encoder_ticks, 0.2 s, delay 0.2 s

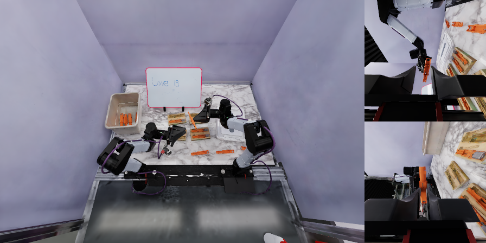R joints 16 96 45 36 -68 65, 289 -45 189, 10 99 -9, 18 -11 -98, 18. L joints -29 79 17 64 69 88, 196 29 194, -15 -99 1, 1 -1 -100, 44. Camera -169 40 957, 49 0 -87, -1 -100 0
2230,3136,2558,2460,1274,2785,18,1714,2942,2239,2780,2833,3055,44

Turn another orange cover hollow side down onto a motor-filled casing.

2218,3221,2828,1812,1245,2168,0,1720,2943,2231,2779,2851,3052,45
